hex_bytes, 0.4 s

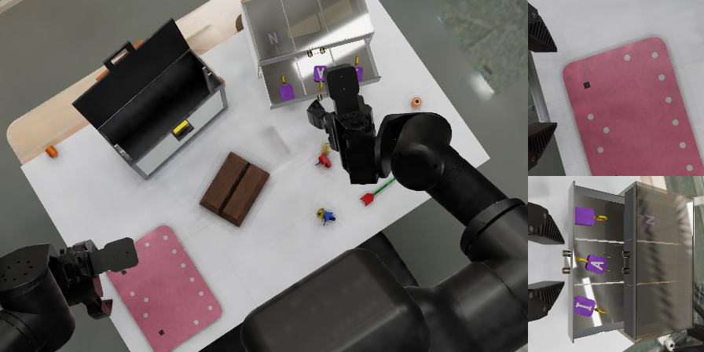R 127 1256 342, -13 85 52, 97 -1 26, 45. L -306 1293 15, 0 100 0, 28 0 -96, 82. Camera 1338, 0 99 16, 100 0 0

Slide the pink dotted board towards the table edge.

7D89DC6F788284981F92B80E80A9258008008003DC
